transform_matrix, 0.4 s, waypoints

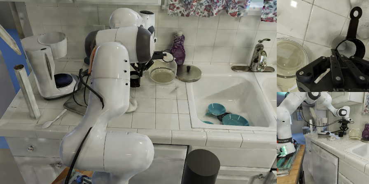R 678 257 270, -4 6 -100, -69 72 7, 4. Camera -381 -305 1095, 69 37 -62, 48 -88 0
matrix: -0.719 -0.694 -0.043 0.678 -0.695 0.717 0.061 0.257 -0.012 0.074 -0.997 0.270; gripper: 0.004

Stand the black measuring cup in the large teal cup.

matrix: -0.270 -0.960 -0.067 0.643 -0.963 0.270 0.019 0.105 -0.001 0.070 -0.998 0.288; gripper: 0.000
